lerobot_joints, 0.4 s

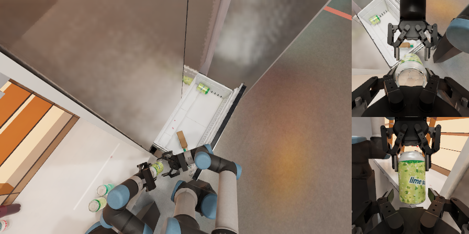R joints -229 -103 146 -65 -42 185, 291 -99 421, 16 96 -25, 97 -11 21, 77. L joints -242 -110 138 -145 -95 36, 290 -52 466, 14 -44 -89, -97 10 -20, 63. Camera 233 -170 1432, 27 -13 -95, -46 -89 0
{"right_j1.pos": -229.0, "right_j2.pos": -103.2, "right_j3.pos": 145.7, "right_j4.pos": -64.7, "right_j5.pos": -41.6, "right_j6.pos": 184.8, "right_grip.pos": 90, "left_j1.pos": -241.9, "left_j2.pos": -109.7, "left_j3.pos": 137.9, "left_j4.pos": -145.2, "left_j5.pos": -94.9, "left_j6.pos": 35.6, "left_grip.pos": 74}

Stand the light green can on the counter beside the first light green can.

{"right_j1.pos": -231.3, "right_j2.pos": -105.0, "right_j3.pos": 143.6, "right_j4.pos": -59.9, "right_j5.pos": -43.7, "right_j6.pos": 183.6, "right_grip.pos": 90, "left_j1.pos": -241.9, "left_j2.pos": -109.7, "left_j3.pos": 138.0, "left_j4.pos": -145.2, "left_j5.pos": -94.9, "left_j6.pos": 35.6, "left_grip.pos": 57}
